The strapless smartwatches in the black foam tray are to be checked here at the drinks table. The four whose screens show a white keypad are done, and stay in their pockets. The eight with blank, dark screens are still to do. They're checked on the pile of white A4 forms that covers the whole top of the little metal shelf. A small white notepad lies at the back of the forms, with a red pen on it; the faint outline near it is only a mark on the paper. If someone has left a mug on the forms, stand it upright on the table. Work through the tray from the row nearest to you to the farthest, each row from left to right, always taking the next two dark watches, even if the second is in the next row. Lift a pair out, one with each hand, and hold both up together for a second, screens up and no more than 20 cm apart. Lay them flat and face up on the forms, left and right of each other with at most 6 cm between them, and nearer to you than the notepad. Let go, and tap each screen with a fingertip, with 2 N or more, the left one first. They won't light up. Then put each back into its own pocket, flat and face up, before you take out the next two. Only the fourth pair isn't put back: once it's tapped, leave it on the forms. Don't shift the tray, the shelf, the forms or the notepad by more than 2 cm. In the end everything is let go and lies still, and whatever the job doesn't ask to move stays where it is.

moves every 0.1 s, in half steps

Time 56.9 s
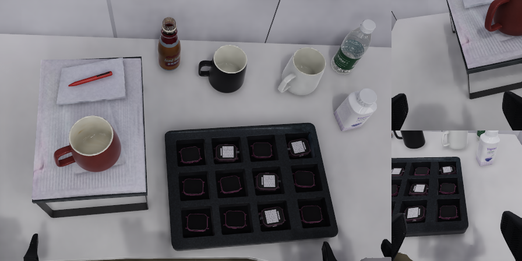C566 R582687280498553585600500503100 L428686282500554584599511493100

L500478513494500499500
L500454526490500500500
L501432547484500499500
L500420563482500499500
L499424581480500500500
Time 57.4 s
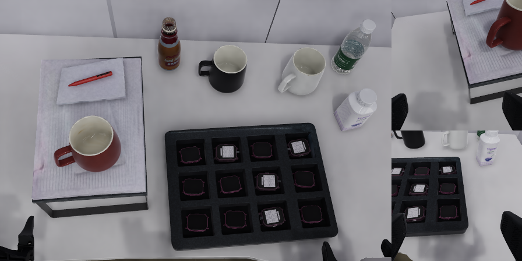C566 R582687280498553585600500503100 L428676290500563578599510492100

L499430594480500500500
L499448594482500499500
L501460593483500498500
L502468584486500498500
L512470581490506497500
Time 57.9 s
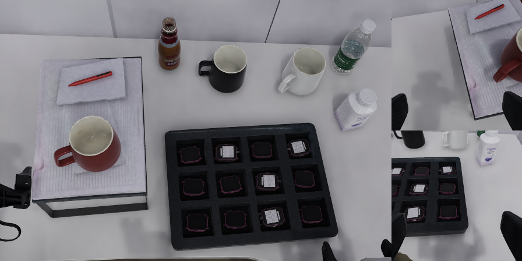C566 R582687280498553585600500503100 L427666308500573569599510490100

L523470579492512496500
L537472568496522495500
L551476557498530494500
L560480539501538492500
L566482530504542492500
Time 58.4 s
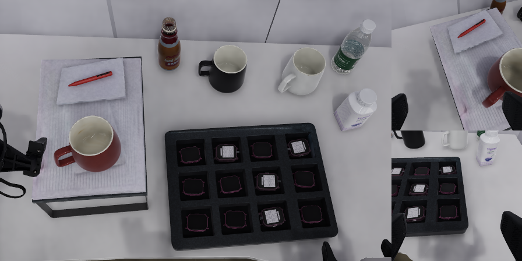C566 R582687280498553585600500503100 L435662319513574566596507473100

L569484518505546491500
L569486510508546491500
L568490503508544491500
L568492500508544491500
L563498497505542491500
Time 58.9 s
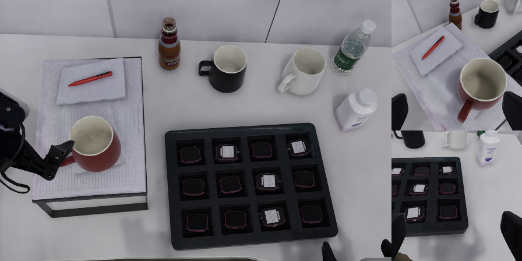C566 R582687280498553585600500503100 L448659320537569562583505445100

L559504495501540492500
L542506496500528493500
L536508495496524495500
L533512497494522495500
L526510498494518495500
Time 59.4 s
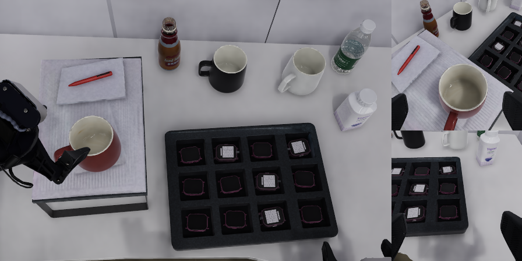C566 R582687280498553585600500503100 L456661320549569553572503431100

L524510502496512495500
L519510505498508497500
L517512509
L515512513
L514514515
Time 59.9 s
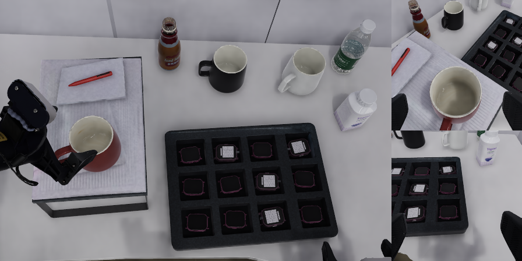C566 R582687280498553585600500503100 L459663320552569550568501427100

L512512516
L509510511
L506506508
L505504506
L502504506
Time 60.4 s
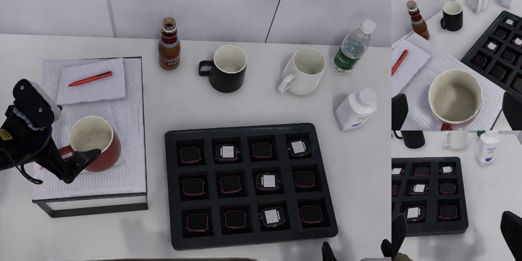C566 R582687280498553585600500503100 L460664321553569550568501427100

L502504506
L502504506
L501502504
hold
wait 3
L506516505502498499500
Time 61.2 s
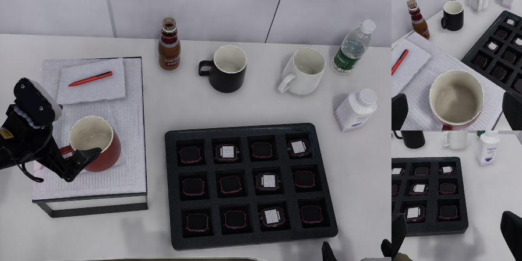C566 R582687280498553585600500503100 L460665322553569550568501427100

L512534509
L514546512
L515544513
L513534513
L511528511502500499500
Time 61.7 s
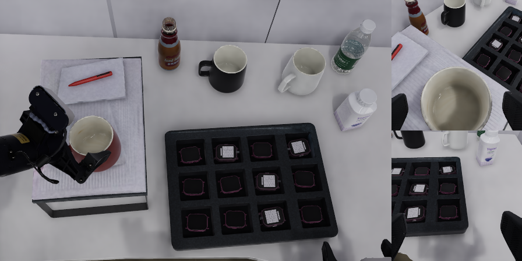C566 R582687280498553585600500503100 L462674324552569550570500428100

L509522508
L508520507
L506518505
L505516504
L507514502
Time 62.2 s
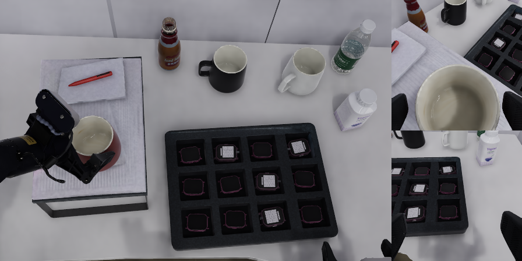C566 R582687280498553585600500503100 L463678325552569551570500428100

L507512502
L505510504
L504508502
L503504500
hold
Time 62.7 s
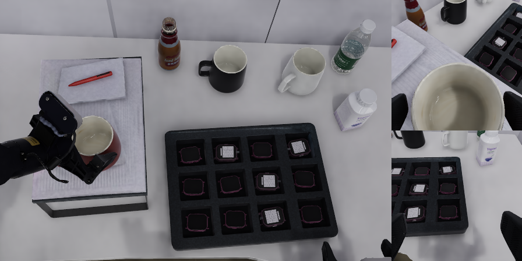C566 R582687280498553585600500503100 L464680326552569551570500428100

hold
hold
hold
L502500499501500502468
L502500499501500502468
L500498500500500500481
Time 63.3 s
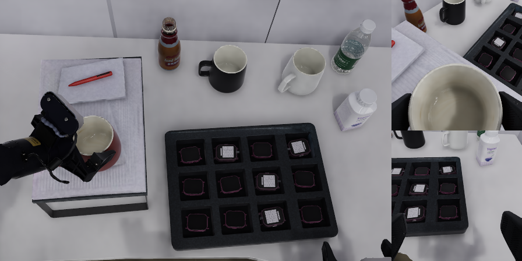C566 R582687280498553585600500503100 L464680326553568551569500428086

L498500501501500502482
L498500501501500502482
hold
L500494500
L500488500
L500476500
L500464500
L500450500
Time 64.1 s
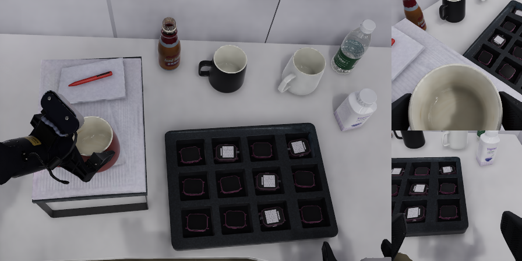C566 R582687280498553585600500503100 L464679325551570549569500428086

L501436502
L482436506505494496490
L463442508505488496490
L437456510505482496490
L421460513505478496490
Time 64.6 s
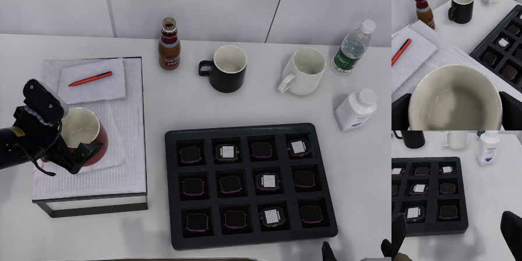C566 R582687280498553585600500503100 L457673327548571551574499433086

L439462509508484497490
L440466508510484497490
L433470508510482497490
L432472510509480498490
L428482508509480498490
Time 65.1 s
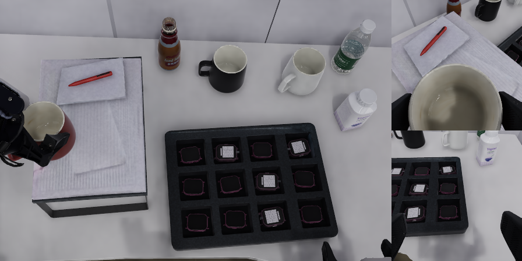C566 R582687280498553585600500503100 L442672329540571558583500444086

L425490507508478497490
L425494507508480497490
L426502506506480498490
L426510509506478498490
L429516509506478498490
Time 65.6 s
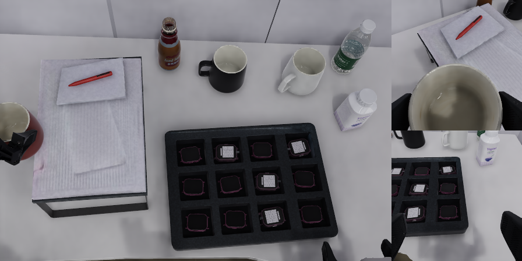C566 R582687280498553585600500503100 L426676329531571564590500457086

L427522510506478498490
L426526512507478500490
L427528513507478500490
L431534512507478500490
L434540513507478500490
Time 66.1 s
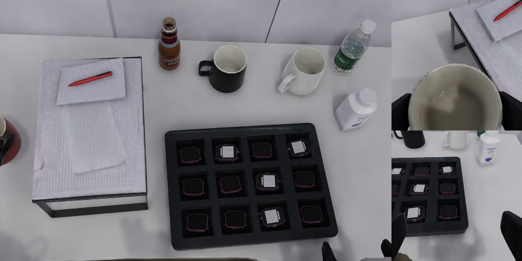C566 R582687280498553585600500503100 L412686330522571567595499470086

L437540510507480500490
L440546511507480500490
L443550511508482501490
L447548510508482501490
L452552509506484501490
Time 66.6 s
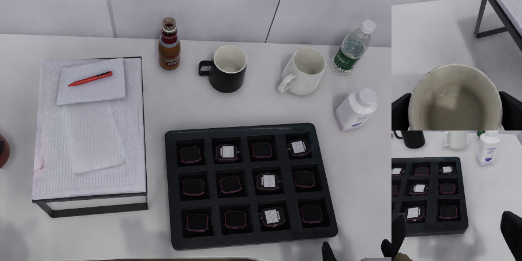C566 R582687280498553585600500503100 L402700331514571569598499481086

L457550510506486501490
L466540508506488501490
L478534507507492500490
L486528508507496500490
L493522508507498500490
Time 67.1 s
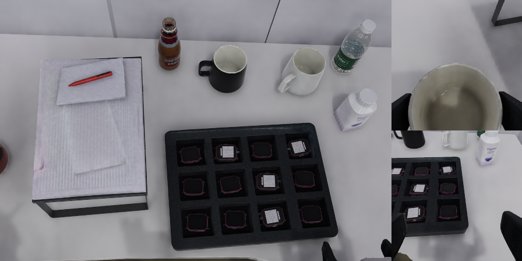C566 R582687280498553585600500503100 L398712331510571570599499486086

L495510506507498500490
L495504506507498500490
L496502508507498500490
L496504508507498500490
L496502508
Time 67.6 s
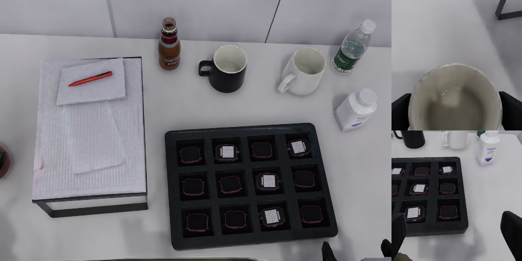C566 R582687280498553585600500503100 L397716331509570570599500487086

L498502507
L499504506
L501504504
L500506503
L500506500
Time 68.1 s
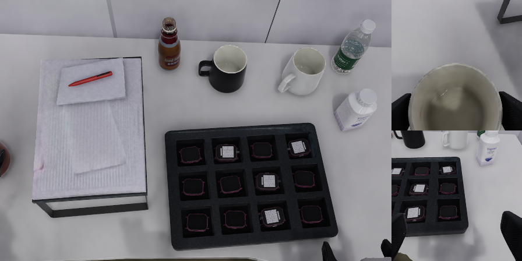C566 R582687280498553585600500503100 L397716332508568572599500488086

L502506499
L502506499
L502506499
L502506499
L503506498
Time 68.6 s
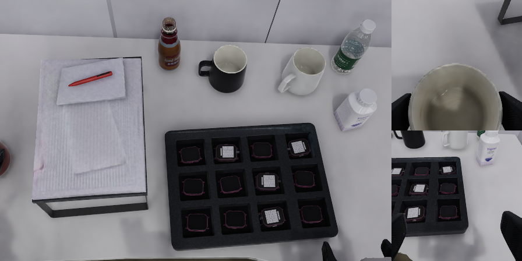C566 R582687280498553585600500503100 L397716333508568573599501488086

L503506498
L503506498
L502506496
L502506496
L502504496
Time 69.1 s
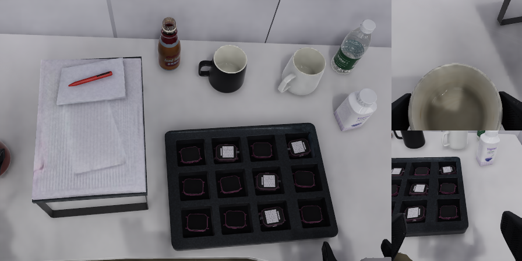C566 R582687280498553585600500503100 L397716333509568573599501488086

L502504496
L500504497
L500504497
L500504497
L500504497
L502504499
L502504499
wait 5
L502502499497500500514
L502504499497500500514
L500500497499500498511
L495480506
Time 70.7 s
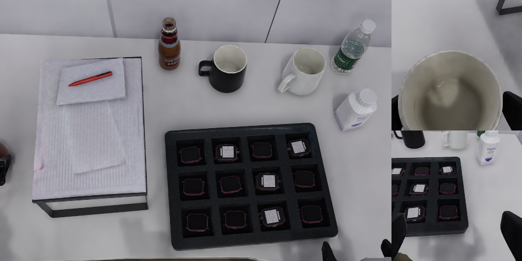C566 R582687280498553585600500503100 L398720331510571570599499487098

L492464503507500502500
L493452498507500502500
L494432495507500502500
L495416496510500503500
L494406502510500503500
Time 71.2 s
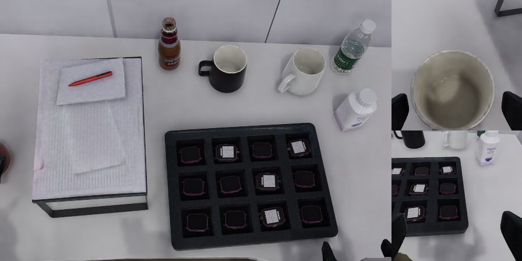C566 R582687280498553585600500503100 L397714328510571569599498488098

L495402506510500503500
L496424508508500504500
L498446507507500502500
L499462508507500502500
L497466510508500504500
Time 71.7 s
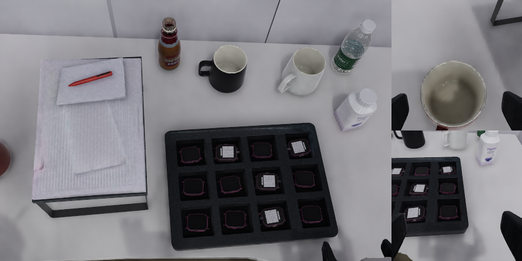C566 R582687280498553585600500503100 L397708327510571569599498488098

L496464511510500503500
L496464511511500504500
L497470510508500504500
L499482506
L499490506
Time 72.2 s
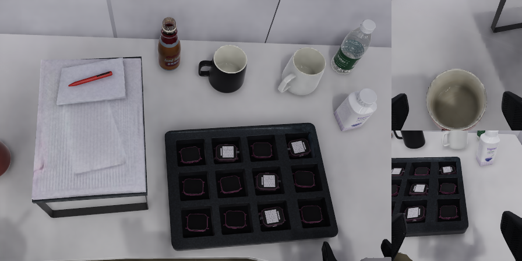C566 R582687280498553585600500503100 L396704328508569572599501488098

L502496503
hold
hold
hold
hold
R498504527490500500460 L522488503500508500460
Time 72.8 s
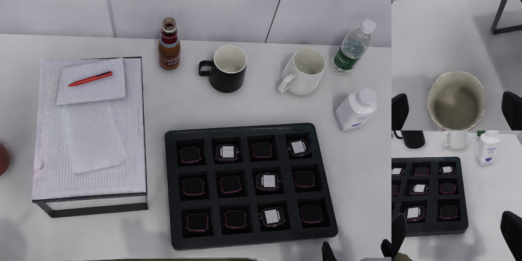C566 R582687281498554584600500503093 L396703329508569572599500488092

R496510551479500499460 L544474504500516500460
R493520573473498498460 L564466504500522500460
R492526582472498496475 L571464501498524501475
R492526572476498498488 L563472500497522502488
R494536568476498498500 L564472498497522502500
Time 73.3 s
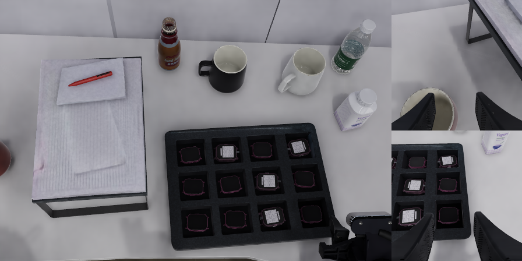C566 R580692294498570572600499504041 L408695330518568571597500475042

R493546566476498498500 L569472498497522502500
R494548565476500498500 L570472496497522502500
R491546557478498497500 L573474497497524502500
R492544552481494495500 L576476494497526502500
R491538547484492495500 L576476494495526504500
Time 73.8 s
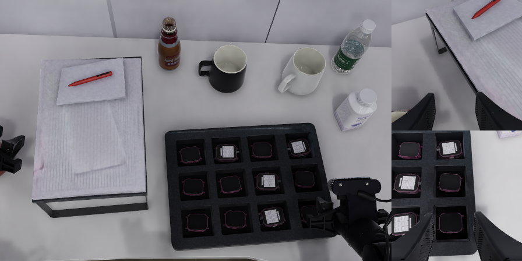C566 R578702305497582557600499506041 L424689330530568567591500459042

R487530543486488495500 L580480492495526504500
R484524538489484496500 L581482491496526505500
R481522535490482497500 L583484489496528505500
R480520530490480497500 L581488488496528505500
R478516527490478497500 L581490488496528505500
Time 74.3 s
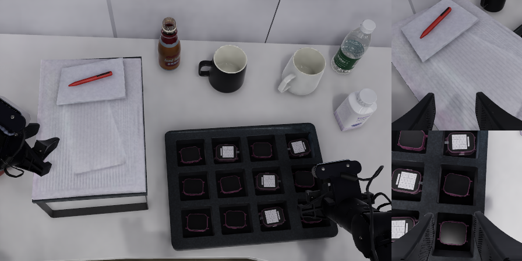C566 R575709310494588547598498517041 L442685328542570558581500441042

R478516524492476499500 L581492488496528505500
R485508519496484498500 L551496491496518505500
R484506515497482500500 L551500491498518507500
R483506513497482500500 L561504488496520508500
R480510513496476498500 L576504487496526508500
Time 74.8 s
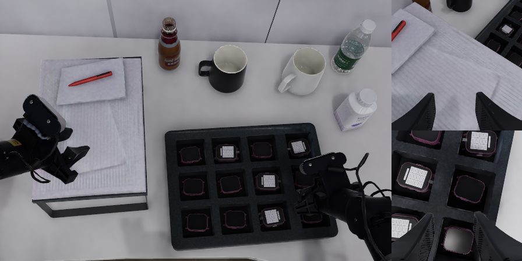C566 R572712312489591540595498531041 L458683324550572547569500427042

R486506511498482497500 L550504497498516507500
R485504509498480497500 L549508498499516506500
R482504506497478500500 L559510495499518508500
R478506504496474498500 L574512491499524508500
R476506501494470499500 L579514487497524510500
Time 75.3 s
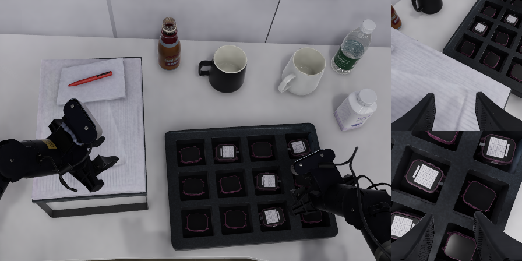C566 R569714313484592537589498545041 L472684320555575536556500417042

R475506497494468499500 L579516487499524511500
R475506494494468499500 L576516487499524511500
R475504491494468499500 L575520486499522511500
R474504490493466498500 L575524483500522513500
R474504490494466499500 L572526482501522512500
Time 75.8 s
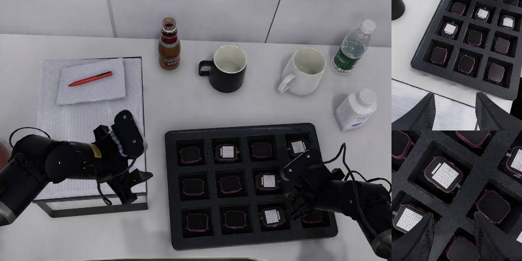C566 R564715312478593530578498563041 L488687314555580523539499408042

R475502487494466499500 L571528481501522512500
R473502485494464499500 L573532480500522513500
R476500485494466499500 L564532481500520513500
R475500484496464501500 L560536479501520514500
R474498482496462501500 L559544475502520516500
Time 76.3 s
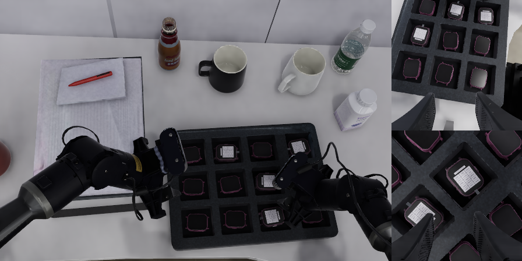C566 R560716310473593523561498579041 L502693307551585512524499403042

R478498484497468500500 L548538481503516513500
R477498483497464500500 L547546479501516514500
R476498478496460501500 L547552476502518516500
R479498483496468501500 L536542485504514512500
R479496483496466501500 L532546486504512512500
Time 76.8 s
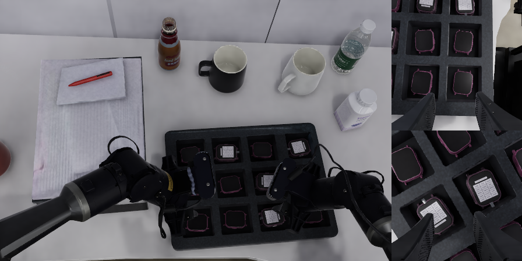C566 R556715308469594516541498591041 L510702300543590504512499401042

R481496482496466501500 L530544487503512510500
R482496483496470501500 L527538489503510508500
R482496483496470501500 L522538493503508508500
R482496483497472502500 L518536497505506506500
R485496484497472502500 L516536498506506505500
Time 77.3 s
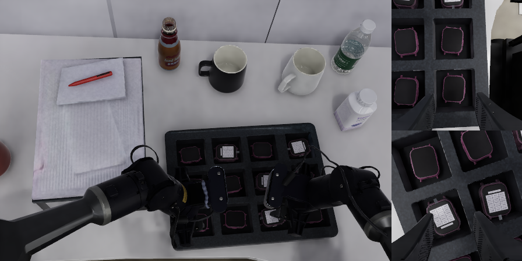C566 R553715305467594509523499597041 L514709296538593501506498400042

R487496487497480502500 L512528503505506504500
R487496487496480501500 L508528504504504502500
R487496487496480501500 L504528505
R486498485496478501500 L502530506
R489498486496478501500 L502530506
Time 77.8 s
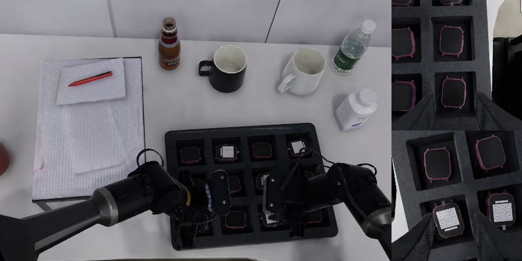C566 R551714304466594504510499599041 L514712296537593501506499400042

R488496484496476501500 L502530503
R487496483497472502500 L502530503
R489496486497478502500 L502524503
R493498490496486501500 L502518503
R495498494496494501500 L502514503
